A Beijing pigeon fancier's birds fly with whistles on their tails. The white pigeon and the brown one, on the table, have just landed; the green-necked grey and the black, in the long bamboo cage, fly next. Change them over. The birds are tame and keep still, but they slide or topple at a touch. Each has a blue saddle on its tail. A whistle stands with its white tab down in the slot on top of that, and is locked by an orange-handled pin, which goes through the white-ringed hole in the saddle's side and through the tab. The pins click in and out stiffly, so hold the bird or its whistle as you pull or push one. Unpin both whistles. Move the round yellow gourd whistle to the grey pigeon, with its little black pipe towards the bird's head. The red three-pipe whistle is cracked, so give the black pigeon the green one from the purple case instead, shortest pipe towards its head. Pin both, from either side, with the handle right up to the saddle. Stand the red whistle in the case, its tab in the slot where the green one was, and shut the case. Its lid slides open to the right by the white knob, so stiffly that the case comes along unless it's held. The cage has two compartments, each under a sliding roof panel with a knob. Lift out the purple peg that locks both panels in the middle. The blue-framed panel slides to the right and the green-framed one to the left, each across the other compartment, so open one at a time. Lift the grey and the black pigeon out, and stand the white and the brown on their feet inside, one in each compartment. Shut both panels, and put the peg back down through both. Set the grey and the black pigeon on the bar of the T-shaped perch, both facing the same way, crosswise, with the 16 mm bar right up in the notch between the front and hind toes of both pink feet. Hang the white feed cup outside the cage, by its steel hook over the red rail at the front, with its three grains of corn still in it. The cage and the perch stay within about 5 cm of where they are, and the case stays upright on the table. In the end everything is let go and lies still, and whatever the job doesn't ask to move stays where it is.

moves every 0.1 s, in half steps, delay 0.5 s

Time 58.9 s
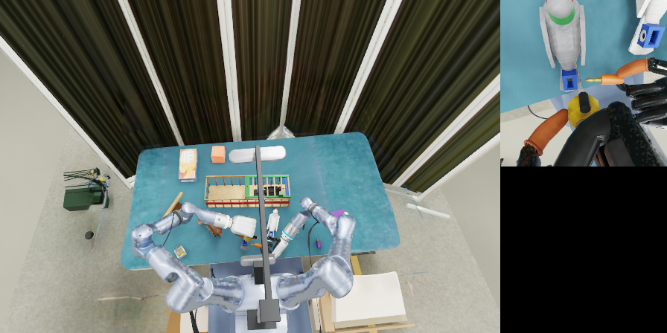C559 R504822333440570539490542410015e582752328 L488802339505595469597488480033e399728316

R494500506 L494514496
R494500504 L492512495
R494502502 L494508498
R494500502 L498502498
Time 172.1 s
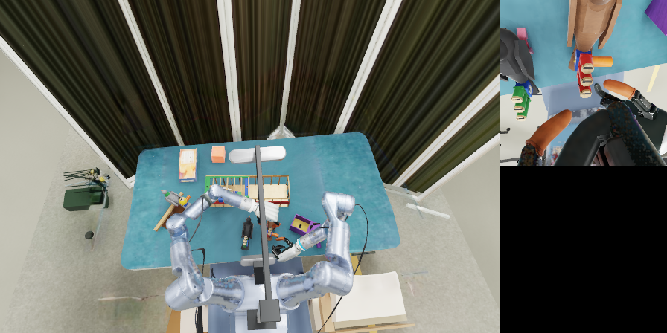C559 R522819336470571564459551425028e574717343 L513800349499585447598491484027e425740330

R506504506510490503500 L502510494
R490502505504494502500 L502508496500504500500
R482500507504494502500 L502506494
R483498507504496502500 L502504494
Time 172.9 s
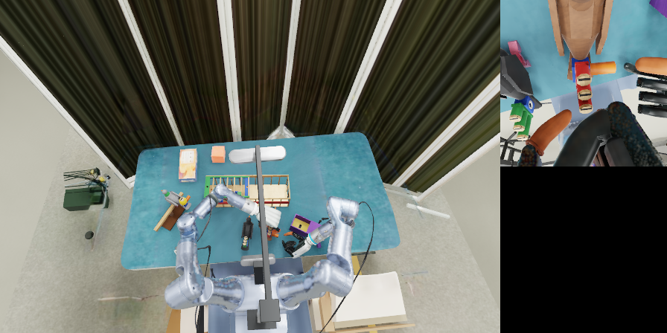C559 R532824343451551570475569432028e579723342 L514807347494586449596491473027e434743332

R496502502 L502500496
L502500496
L502500496
L502500496
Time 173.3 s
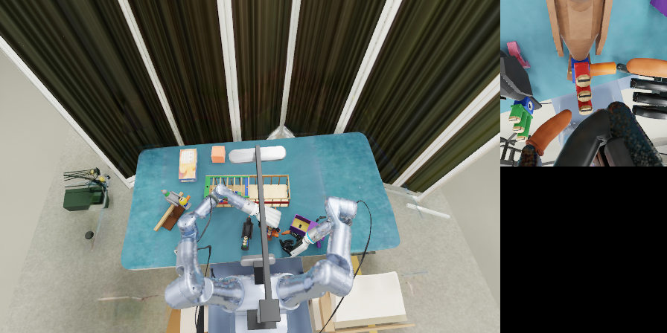C559 R529823344448549570475570433028e577724342 L514807347494586449596491473027e434743332

L502500496
L502500496
L502500496
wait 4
R488500505502498502500 L500524500502502500500
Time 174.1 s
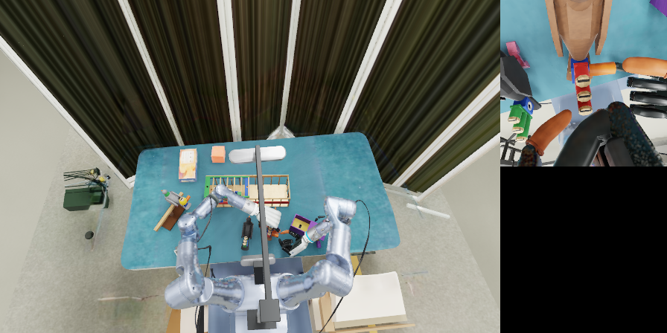C559 R528823344447548570476571434028e577724342 L514807347494586449596491473026e434743332

R477500509504498504500 L500548500
R482500507 L500538498
R486500505 L500522496
R483500507 L500518500
R488498505500500500469 L500512500500500500475
R496500500500500500469 L500504500500500500475
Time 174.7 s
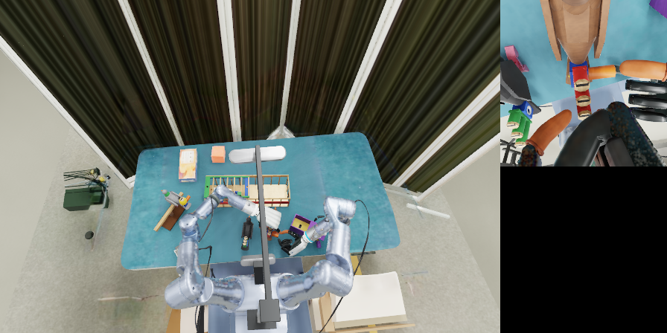C559 R527823345447547570476571434028e576724342 L514810347493587451595491471026e436744331

R502500498498500500489 L500500502500498500491
R502500500498500500489 L500500502500498500491
R502500500500500500489 L500500502500500500491
R504500498
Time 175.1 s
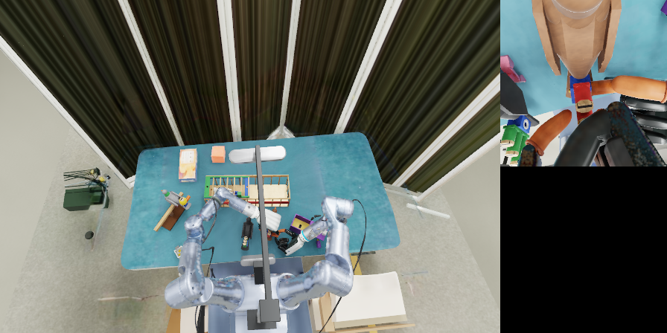C559 R523823346446546570475571435022e575725343 L514816346493586450595491471020e440746331

R508500499
R516502497
R520502495
R526504494
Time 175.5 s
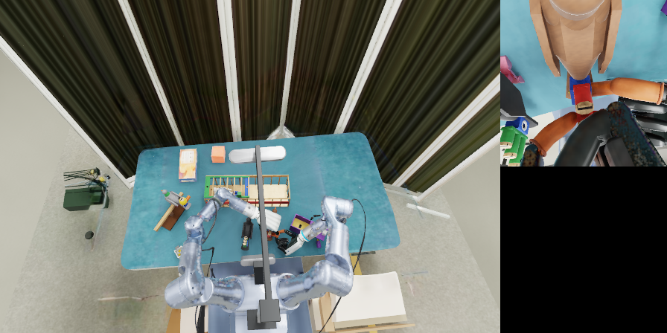C559 R523823346446546570476571434015e575725343 L515816346493586450595491471013e440746331

R526504494
R522504493
R520504495
R520502495
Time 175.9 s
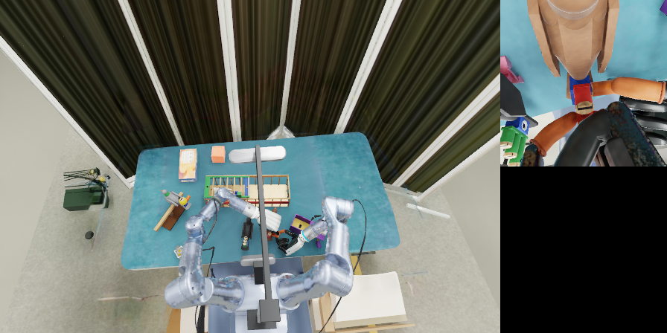C559 R524823346446546570475571435015e575725342 L515816346493586450595491471013e440746331

R520502495
R518502497
R516500497
R510498495
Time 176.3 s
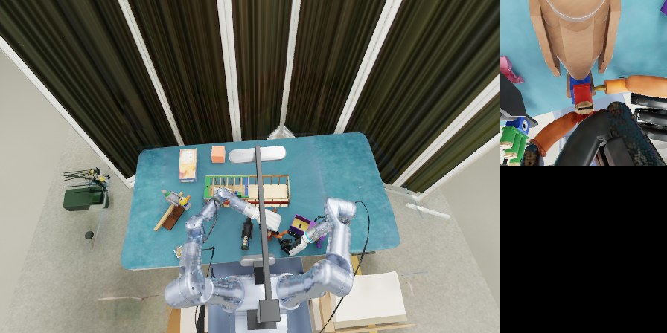C559 R527824345446546570475571435015e577726342 L515816346493586450595491471013e440746331

R504498494
R502496498
hold
hold
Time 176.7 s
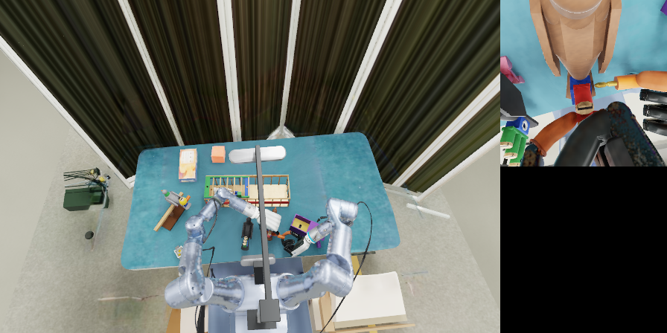C559 R531825345446546571476572435015e579726341 L515816346493586450595491471013e440746331

hold
hold
hold
hold
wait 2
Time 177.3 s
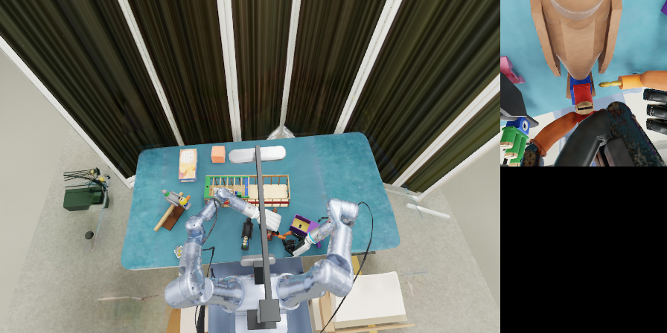C559 R532825344446546570476572435015e580726341 L514816346493586450595491471013e440746331

L500500500500500500525
L500500500500500500525
L500500500500500500517
L500500500500500500505
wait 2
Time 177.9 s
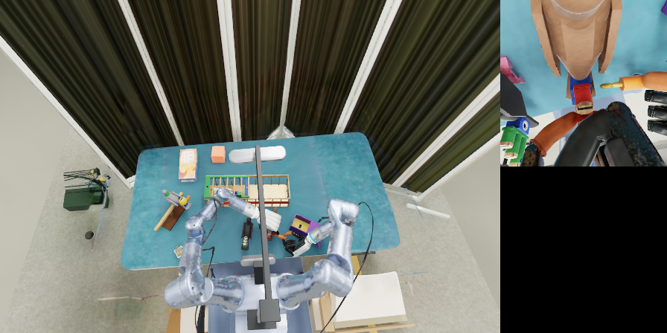C559 R532824344446546570476571434015e580726341 L514816346493586450595491471013e440746331

hold
R492494471504494496490
R484488443507488492490
R484488443507488490490
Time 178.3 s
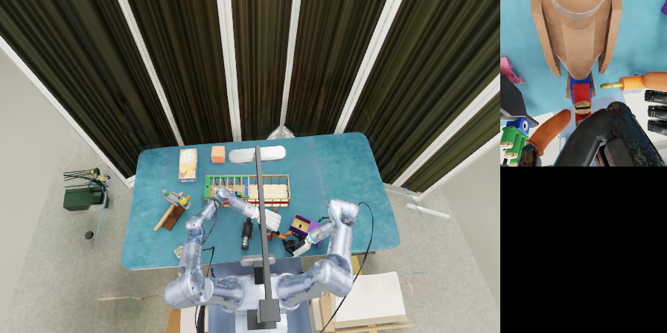C559 R532824344446546570476571434015e580725341 L514816346493586450595491471028e440746331

R466492464511488489490
R446496472513488489490
R445496482511490493490
R448502501508494495490 L500480500
R439508516508494495490 L500460500
R435506516508494497490 L500456502
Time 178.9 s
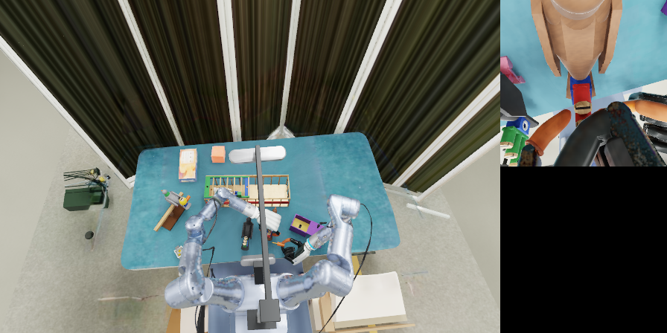C559 R529822334442546568484575436015e578719342 L514816346493586450595491471028e440746331

R447504510506496498490 L478458495502496502500
R457504507 L459454483502494504500
R470504504 L461466487
R478504505 L453482485504496502500
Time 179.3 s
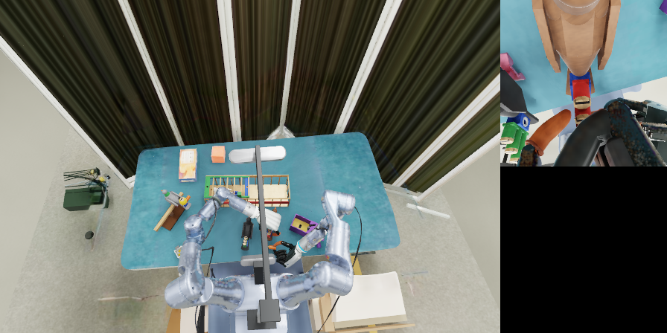C559 R518821332441544567491579440015e572715344 L515813346493586450595491472029e438745331

R482504505502498496490 L439492476502492504500
R480502505 L433494475502490506500
R484502501 L435492478502492506500
R490504501 L439492478502492504500
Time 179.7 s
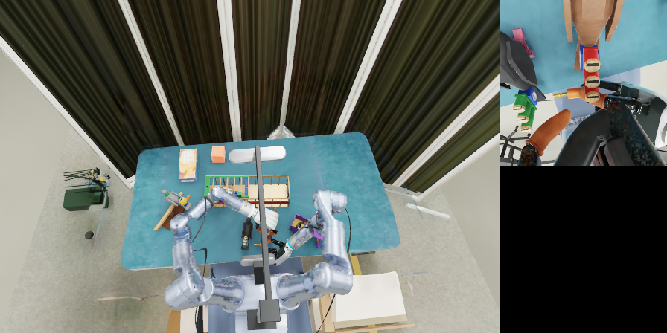C559 R507822334440542567492581442015e566714345 L510804344493586450596493474029e426741330

R494504502 L447494478502494504500
R494504502 L459496483500496504500
R496502502 L475508490
L484520493500498502500
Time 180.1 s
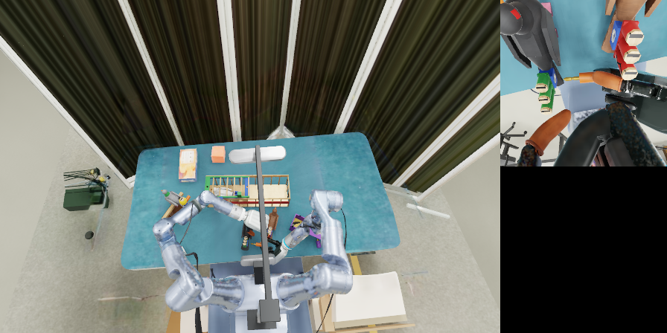C559 R504822335439543567493581442015e563714345 L499802340493586450598496479029e412738324

L491522491
L495518492
L498514494
L496514496500498500500
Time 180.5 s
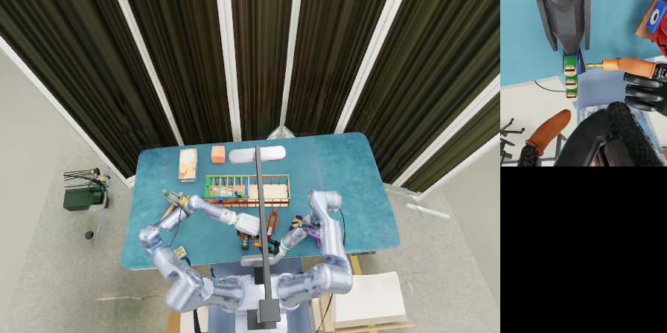C559 R502822335439543567493581442015e562714346 L489801337493587451599499483029e403735319

L496512494
L496512494
L498510494
L500508496
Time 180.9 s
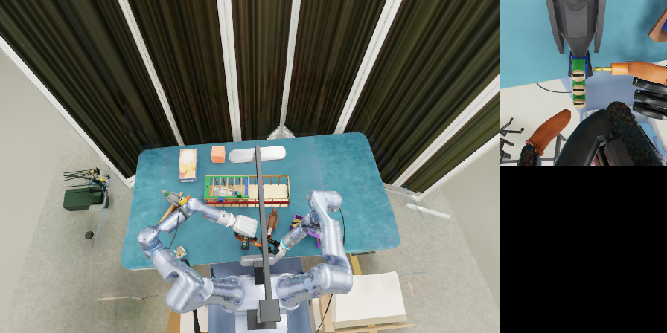C559 R502822335439543567494582443015e561714346 L487805336492587451599500484029e402736317

L502504496
hold
hold
hold
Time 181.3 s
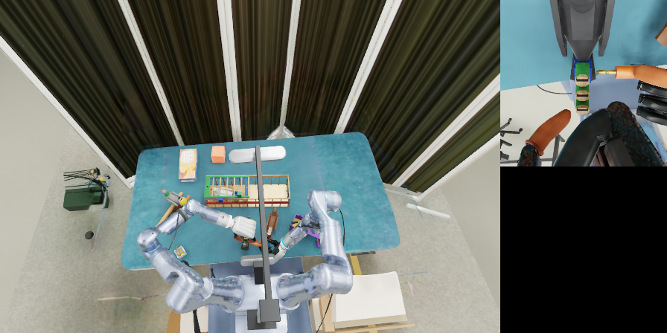C559 R502822335440543567494582443015e561714346 L486807335493587451599500485029e402738316

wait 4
L498512500
L498522500
L498526498
L498520498
L498516500
L500512500
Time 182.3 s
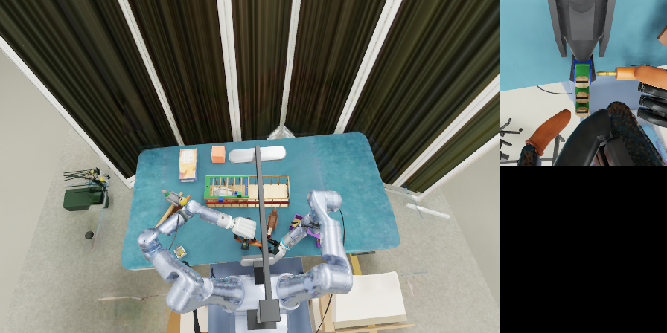C559 R502822335440543567494582443015e561714346 L486808335493587451599499485029e402739315

L500512500
L500514500
L498514500
L498510500
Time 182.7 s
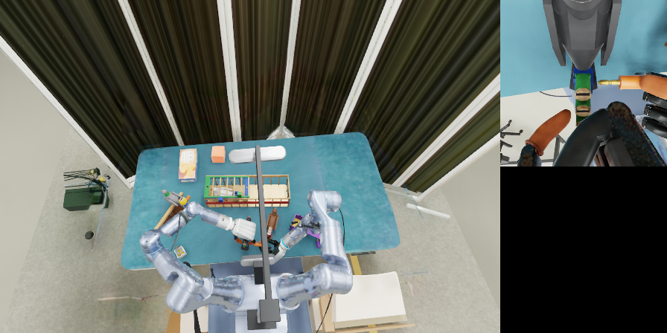C559 R502822335440543567494582443015e561714346 L485812335493587451599500485029e403741315

L500504500500500502469
L500502500500500502469
L500500502502500500492
L498500502500500500492
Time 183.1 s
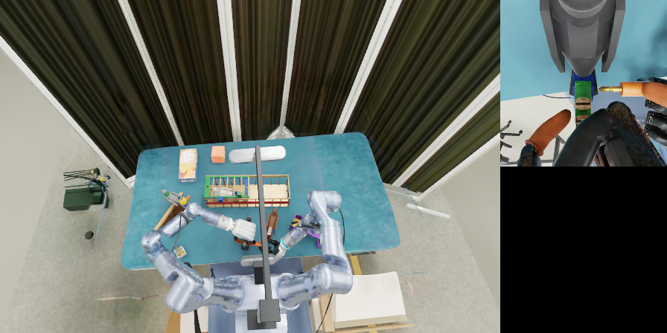C559 R502822335440543567494582443015e561714346 L485815335493587451599499485029e404742315

L498500502500500500492
hold
hold
hold
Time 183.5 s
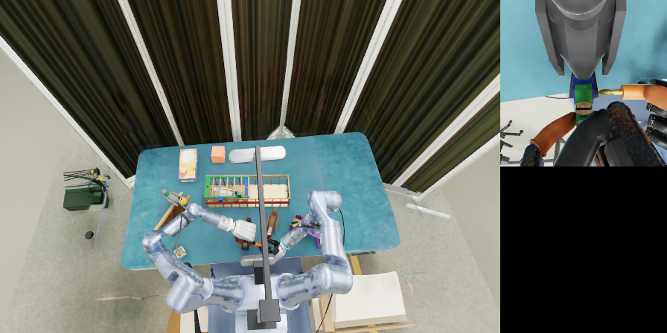C559 R502822335440543567494582443015e561714346 L486816334492587451599500484012e404743315

hold
R494502500
R488504499
R486502501
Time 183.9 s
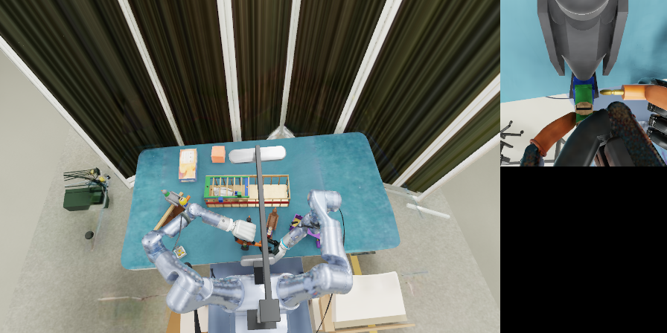C559 R502822335440543567494582443015e561714346 L485816334492587451599500484012e404743315

R488500505
R486500505
R486500503
R484500503
R484500503
R490500501
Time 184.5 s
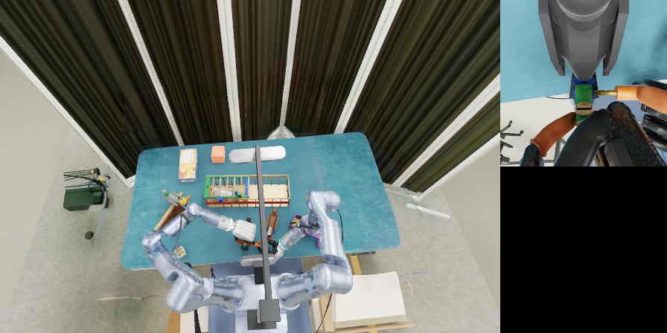C559 R500823335440543567494582442015e560715346 L485816335492587451599500484012e404743315

R488498501
R486498501
R484500501
R486500499
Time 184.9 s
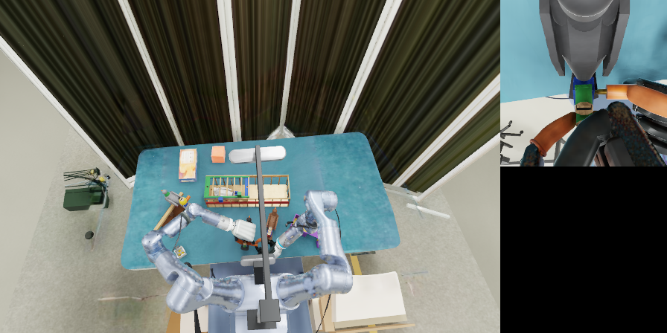C559 R497823335440543567494582443015e558715346 L485816335492587451599500484012e404743315

R492500499
hold
hold
hold
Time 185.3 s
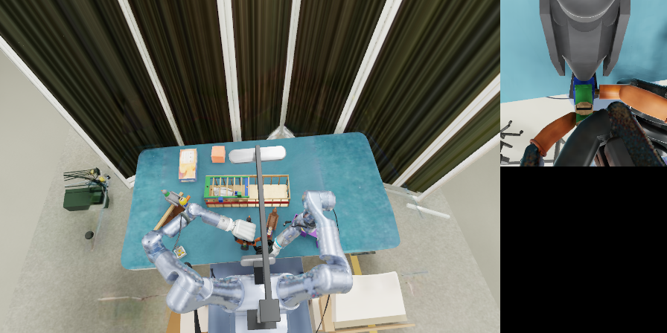C559 R495823336440543568494582443015e556715346 L485816335492587451599500485012e404743315

R498500498500500502524 L502498500500500500526
R498500498500500502524 L502498500500500500526
R498498498500502500516 L500498500500500500516
R500498502500502500505 L496502498
R502500504 L496502498
R502500504 L496502498
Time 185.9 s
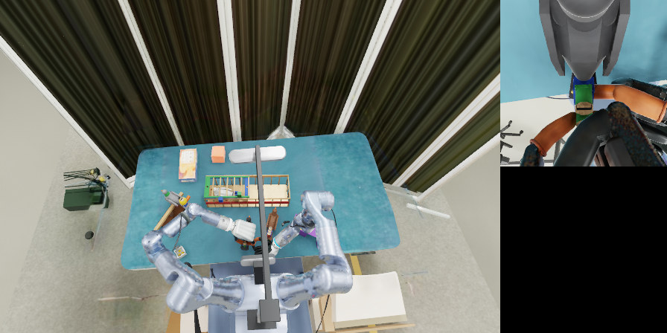C559 R494823336440543568494582443015e555715346 L485816335492587451599500484013e404743315

L496502500
R524500498 L496476500
R544500495 L496450500
R561494482 L497452512512500499512
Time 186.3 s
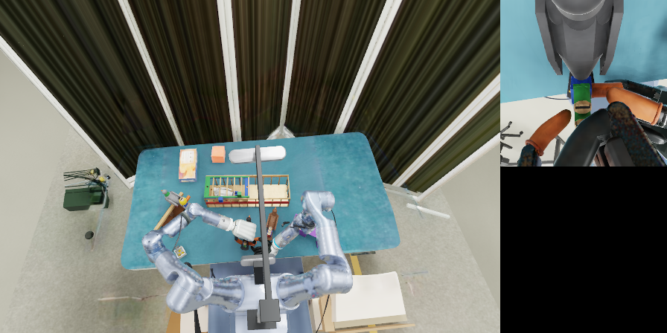C559 R493823336440542568493582443029e556715346 L486816335492587451599500484028e404743315

R562486470 L496470524524500498512
R546490479 L495486520518500499508
R537494486 L497498522522500497513
R533490480 L498504530532500496513
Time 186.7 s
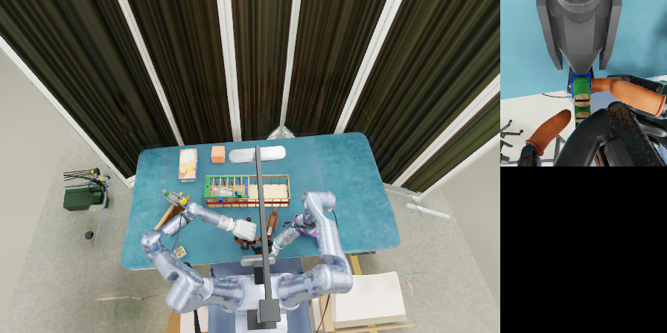C559 R496823335440542568493582443029e558715346 L486812334492587451599500484028e403741315

R533492480 L498504532534498496517
R527494486 L500504534534498496513
R521496491 L500506534534500496517
R517498493 L502504532532500494513
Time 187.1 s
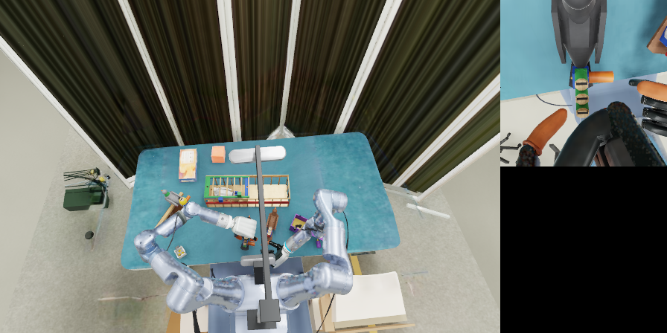C559 R506821330439542567493582443029e567714345 L487806338495593463599499484039e399737313

R510500499 L502504530532500494508
R506500500 L502506528532500494500
R504500502 L501504516518500497500
R504500502 L500514506506498498500
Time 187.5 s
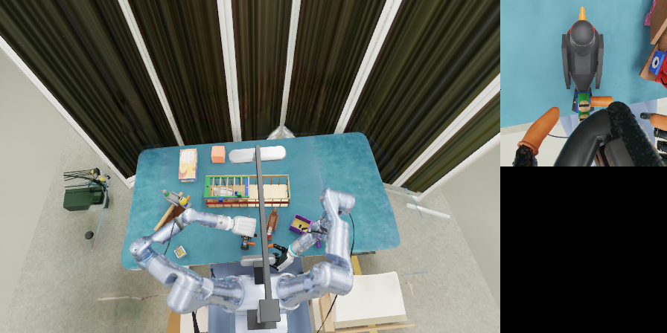C559 R511819327439542568493582443029e572712344 L487806345498599487599500484057e396740307

R504502500 L500520506506498500500
R504502500 L498524504504498500500
R504502502 L498520502504500500500
L498518500
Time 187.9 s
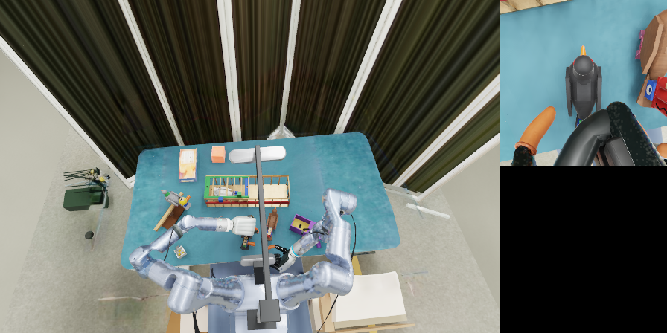C559 R512819326440542568493582443029e573712343 L488807351502600510599500483065e396745301

L498518500502500500500
L498518502
L496518500502500500500
L496512500
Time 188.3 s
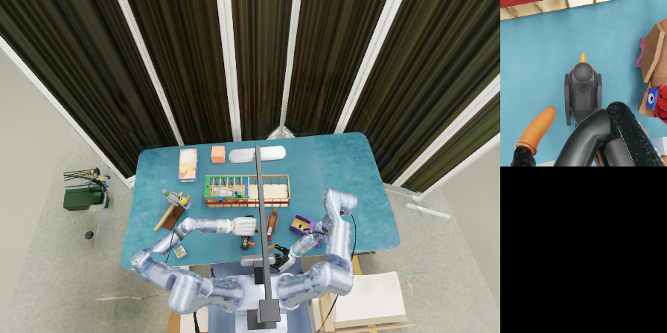C559 R512819326440542568493582443029e574712343 L488809353503599515599500484065e397748299

L496508498
L498504498
L498504498
L498504498
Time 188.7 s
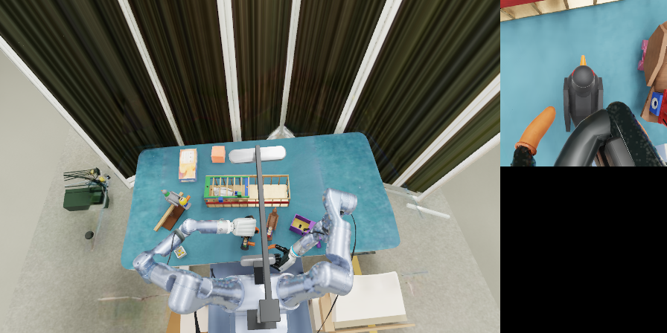C559 R512819326440542568493582443029e574712343 L488812354503599517599500484065e398751298

L498504498
L498504498
L498504498
L498504498
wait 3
L498522498
L498542500
L500540498
L502526498
L502512498498500500460
L502504500500500500460
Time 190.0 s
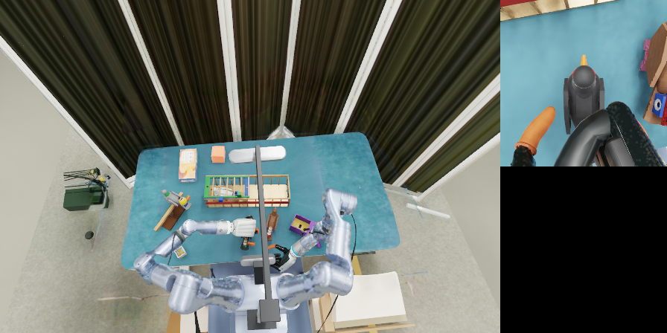C559 R512819326440542568493582443029e574712343 L488814353503598517599500484065e398752297

L502500500500500500460
L500500500500500500460
L500500500500500500460
hold
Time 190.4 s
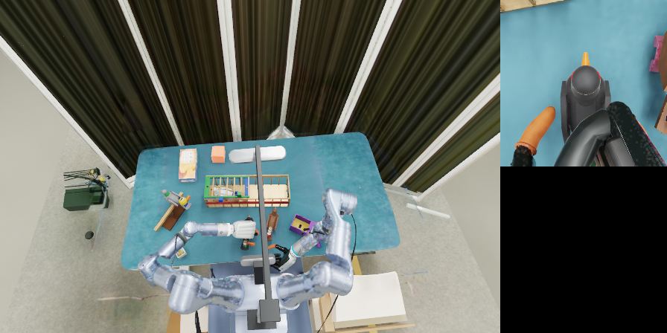C559 R512819326440542568493582443029e574712343 L488820353503598517599500484057e401755296

L500488500
L500476500
L500448502
L500430504
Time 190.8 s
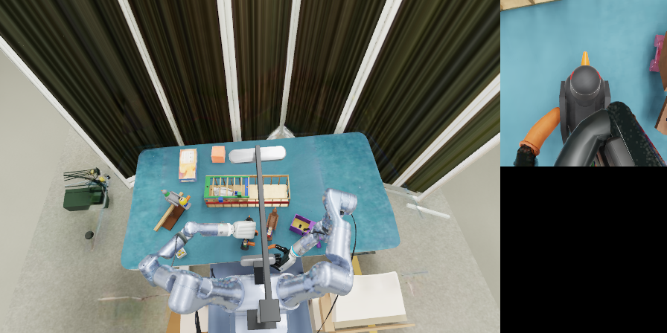C559 R512819326440542568493582443029e574712343 L488821353503599517599500484049e401755296

L500452506
L498482506
hold
hold
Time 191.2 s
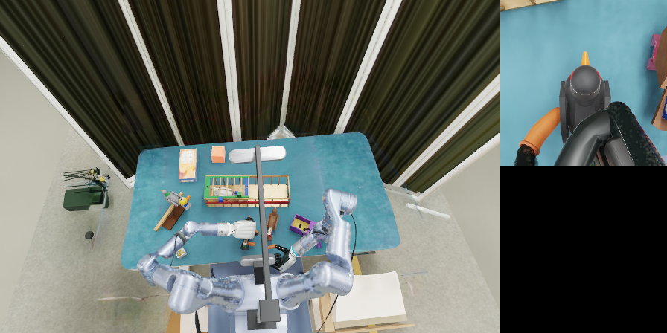C559 R512819326440542568493582443029e574712343 L488818353503599516599500484049e400754297

hold
hold
hold
hold
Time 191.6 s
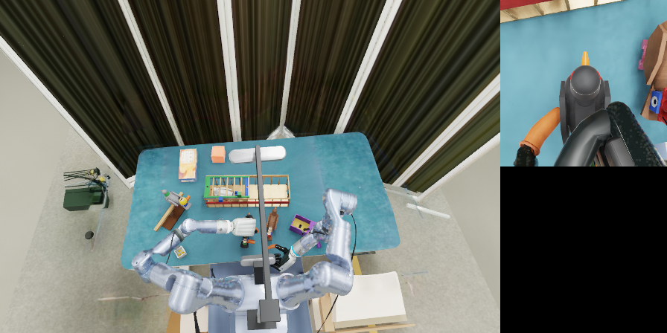C559 R512819326440542568493582443030e574712343 L488810353503599517599500484049e396749297

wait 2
R500496502494508500500 L472494502500490500490
R500492504486514499500 L442490504500480500490
R500490504482518501500 L423492509500474500490
R498494504490510501500 L452494505500484500490
R500496506490512499500 L454494505500484500490
R500494506486516499500 L441490506500480498490
R498490506482518501500 L423490509500474500490
R498494504488512501500 L452494505500484500490
R498494506490510501500 L454494503500484500490
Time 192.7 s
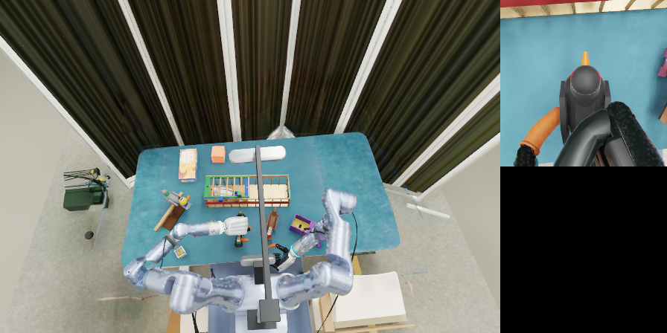C559 R512818327446549569487576437030e573711344 L478809354501599517600500495049e392747289

R500494506486516499500 L439492506500480500490
R498492506484518499500 L423490509500474500490
R498494504490512499500 L452494505500484500490
R498494504490510501500 L454494503500484500490
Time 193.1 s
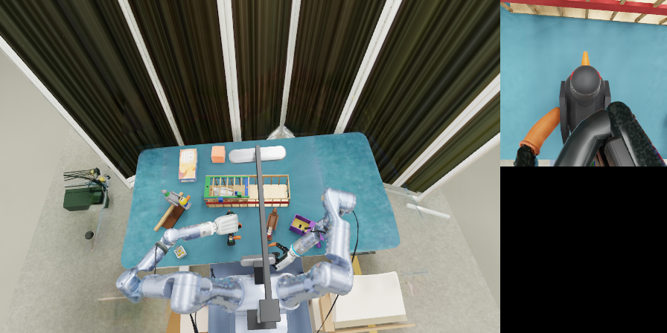C559 R513817328454556569480570431030e572711344 L466807355499598517600500509049e389744280

R500494504484516501500 L442490504498480500490
R500492506482518501500 L423490509500474500490
R500494504490512499500 L452494505500484500490e504498470
R498494506492510499500 L452496503500484500490
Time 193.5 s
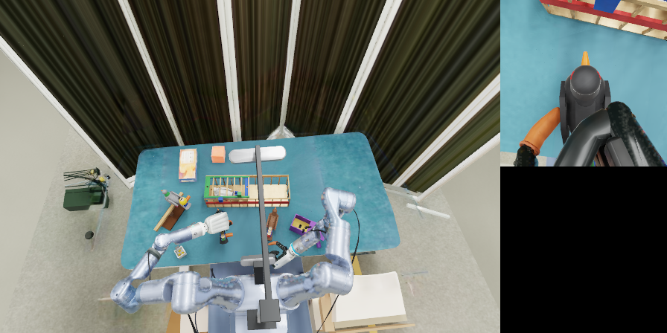C559 R513816329462562568473563427030e572710344 L455805357497599517598499522049e388742272

R500494506486516499500 L440492504500480500490
R497490508482518501500 L425490507500474500490
R498494504490512501500 L452494505498484500490
R498494506490510501500 L452496505498484500490
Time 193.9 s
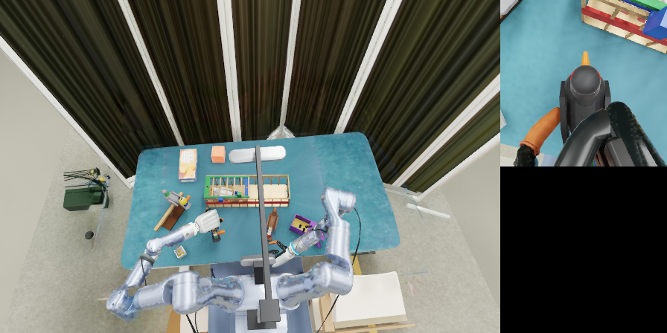C559 R513814330468569565465555424030e572710344 L444803358495599516594499535049e388740266

R502494506484516499500 L437492506500480498490
R499492508484518499500 L419492507500474500490
R498494504490512499500 L450496503500482500490
R498494504490512501500 L454494503500484500490
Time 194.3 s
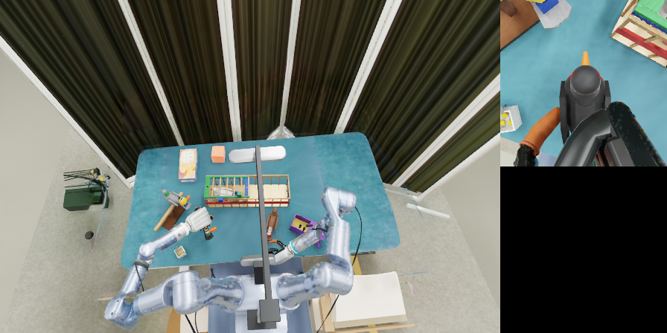C559 R513813331475575561457548423030e572709344 L432801359493599516588499547049e389739260

R498492506486516501500 L440492504498478500490
R499492508482520499500 L421490507498474500490
R500494504490512499500 L448494504500484500490
R498494504490510501500 L450494505500484500490
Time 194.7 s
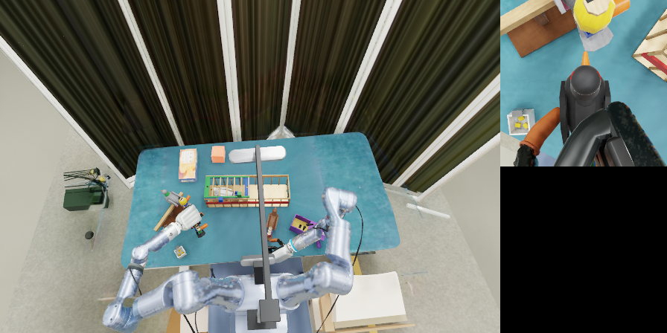C559 R513812332482581555450541424030e572708343 L421799360491599515581498558049e389738256

R500494506484516501500 L440494504500478500490
R499492510484520499500 L419490507500474500490
R500494506490512499500 L450494503500484500490
R498494504490510501500 L450494505500484500490
